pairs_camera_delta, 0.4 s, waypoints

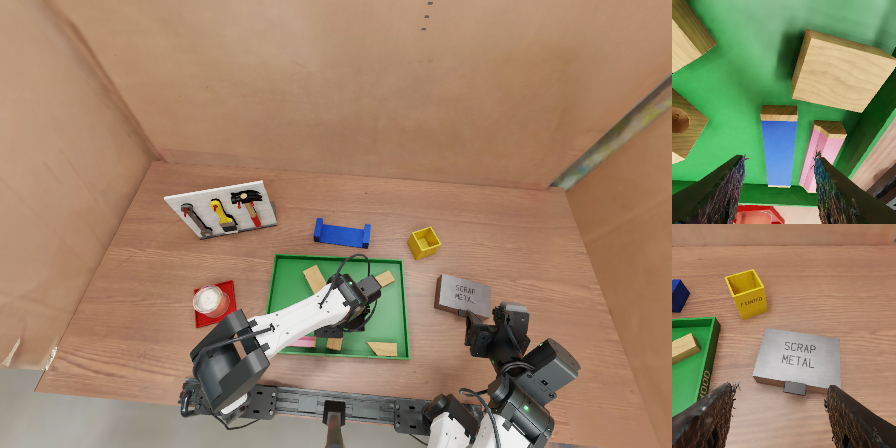R 345 218 664, 9 -42 90, 99 10 -5, 57. L -40 265 775, -27 46 85, -3 88 -48, 47. Camera 881, 1 -48 -87

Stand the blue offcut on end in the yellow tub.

R: position x=-2 y=-8 z=-8 rotation rx=+1.2 ry=-0.5 rz=-0.4 grip=+1 | L: position x=-7 y=+14 z=+31 rotation rx=-0.1 ry=-0.3 rz=-0.4 grip=-1
